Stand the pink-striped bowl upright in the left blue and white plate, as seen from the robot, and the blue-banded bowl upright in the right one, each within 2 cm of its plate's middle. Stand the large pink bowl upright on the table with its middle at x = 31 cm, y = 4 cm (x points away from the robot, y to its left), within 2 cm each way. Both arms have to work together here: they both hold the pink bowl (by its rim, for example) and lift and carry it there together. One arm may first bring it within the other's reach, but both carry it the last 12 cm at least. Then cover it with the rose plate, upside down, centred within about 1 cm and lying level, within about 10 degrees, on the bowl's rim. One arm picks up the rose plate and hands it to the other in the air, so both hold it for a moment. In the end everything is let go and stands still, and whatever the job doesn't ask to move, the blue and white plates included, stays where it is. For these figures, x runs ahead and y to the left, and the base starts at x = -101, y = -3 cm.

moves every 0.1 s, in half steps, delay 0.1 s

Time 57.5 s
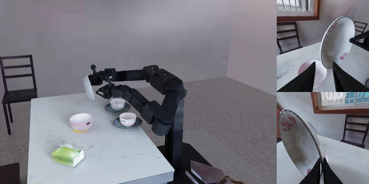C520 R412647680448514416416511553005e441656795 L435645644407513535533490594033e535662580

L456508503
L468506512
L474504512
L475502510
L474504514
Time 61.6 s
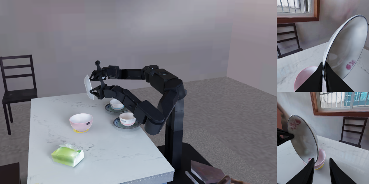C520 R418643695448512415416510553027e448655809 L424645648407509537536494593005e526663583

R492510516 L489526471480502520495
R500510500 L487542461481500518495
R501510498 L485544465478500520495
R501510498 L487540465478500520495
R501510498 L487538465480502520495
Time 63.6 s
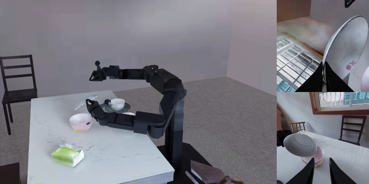C520 R417644698447513416417511554027e450655812 L421656631443463573504588547005e526668584

L482548481482502519495e472524518
L484538486490500511495e480522514
L486530486495498507495
L491524490492502510495
L489526490492500510495
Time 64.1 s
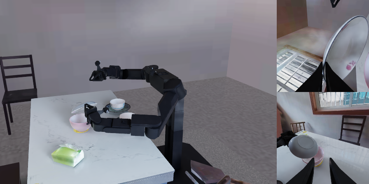C520 R417644698447513416417511554027e450655812 L420662628451465580492593536005e521670586

L486528491495500509495
L491524497
L489524494495498502495
L493524495493500508495
L490522498
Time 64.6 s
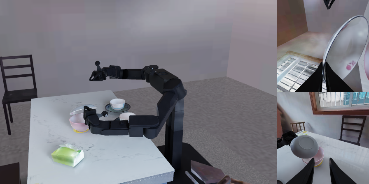C520 R417644698447513416417511554027e450655812 L419664626455465582484594530005e519671588

L489520502
L494516504
L496516505
L496514505
L496510505
L496510505
L499510502
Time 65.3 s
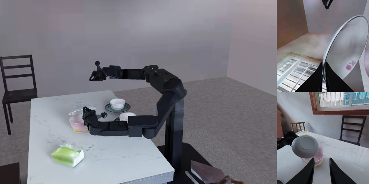C520 R417644698447513416417511554027e450655812 L418665626455465582483594530005e518672589

L500508500
hold
hold
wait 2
L501520496505500504495
L501540496509498505495
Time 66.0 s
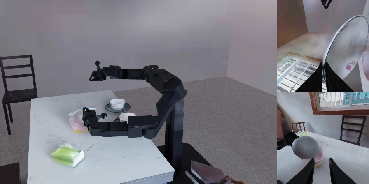C520 R417644698447513416417511554027e450655812 L418666626456465582482594530005e517673589

L497554497508498501495
L498542499506500500495
L500514489491498495514
L505506487476500485505
L509504486466500481510
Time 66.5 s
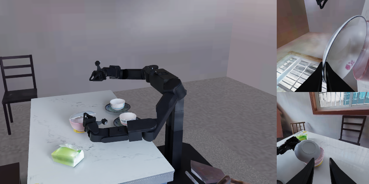C520 R417644698447513416417511554027e450655812 L418678627454470583488595528013e517675590

L513480477466500488500
L511478487466502488520
L508486496465502485518
L509488503468502484526
L508486503467502486518
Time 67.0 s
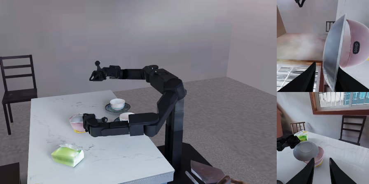C520 R417644698447513416417511554027e450655812 L418679624451502587503600499040e519664587

L506490506465504485526
L504490508468502484518
L503496510468502484526
L505506510467504486518
L502514513468504484516
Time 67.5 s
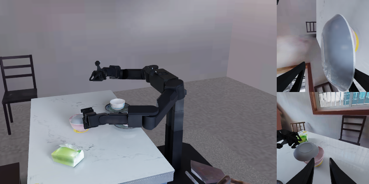C520 R417644698447513416417511554027e450655812 L418681624454532583517595473077e517654587

L499520515468502484508
L492506533479504492500e481486512
L487492548494506500500
L487498548501506503500
L492512540
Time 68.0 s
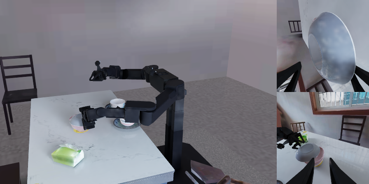C520 R417644698447513416417511554027e450655812 L415685627457551575525586456089e514649588

L499524525
L504530518
L505528515
L504522512
L505520508
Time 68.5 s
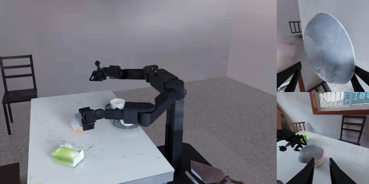C520 R417644698447513416417511554027e450655812 L415689630457550575524587457089e512651589

L508520503
L509520499
L508518495
L506512494
L506508496
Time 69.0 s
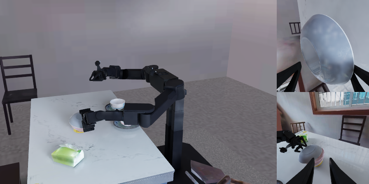C520 R417644698447513416417511554027e450655812 L415691630458549576523587456089e512653589

L504508495
L504508495
L504508495
L503508497
L503504499
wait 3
L506496494
L509490488
L507484492
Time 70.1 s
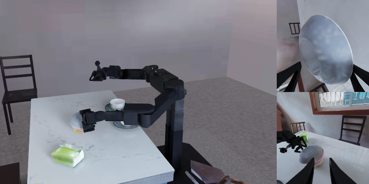C520 R417644698447513416417511554027e450655812 L416691630459550576524587456089e513653589

L503478497
L499474508
L497470514
L492464516
L491460520
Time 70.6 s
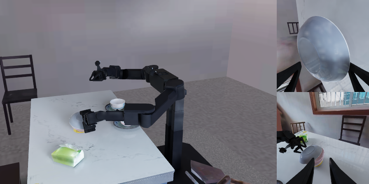C520 R417644698447513416417511554027e450655812 L416691629459551575527586456089e513652589

L491460518
L491460524
L491464524501504504500
L494468523502506505500
L495472519502504505500
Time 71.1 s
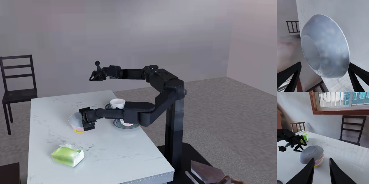C520 R417644698447513416417511554027e450655812 L415689630458552574527585456089e513651589

L496474516
L496474516
L496474516501504504500
L496480511
L497488509
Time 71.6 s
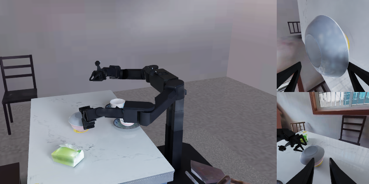C520 R417644698447513416417511554027e450655812 L415686631458551575525586456089e512650589

L500496506
hold
hold
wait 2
L505510493
L508520484
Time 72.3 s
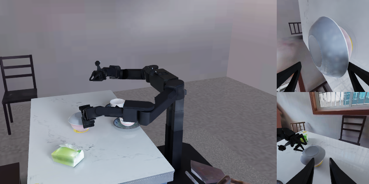C520 R417644698447513416417511554027e450655812 L415685632458551575525586455089e513650589

L519520464
L529522444
L534486423499494497500
L538454412499494496500
L534430419498494499500
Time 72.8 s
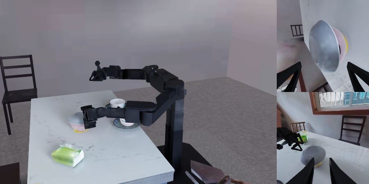C520 R417644698447513416417511554027e450655812 L421682625462550578524586456089e516648587

L524412423499492504500
L520438433499492502500
L514458439500490500500
L508484454499490497500
L502496465498492499500
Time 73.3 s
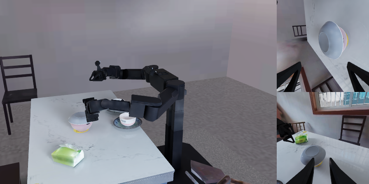C520 R417644698447513416417511554027e450655812 L425667617461550577523586455089e522641585

L503506469500492500500
L503508469501492498500
L503510469501492498500
L503510469501492498500
L503508475
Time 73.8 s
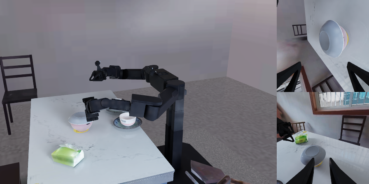C520 R417644698447513416417511554027e450655812 L425667616460550577523586455089e522640585

L501508485
L499506496
L501504498
hold
hold
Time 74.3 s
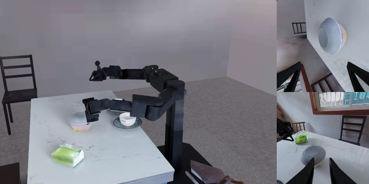C520 R417644698447513416417511554027e450655812 L425667614459550576524586456089e523640585

hold
hold
hold
hold
hold
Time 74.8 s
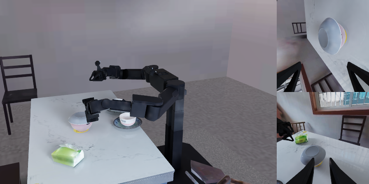C520 R417644698447513416417511554027e450655812 L425667613459550576524586456089e523640585

hold
hold
hold
hold
hold
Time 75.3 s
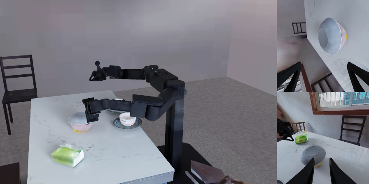C520 R417644698447513416417511554027e450655812 L425667613459550576524586456089e523640585

done
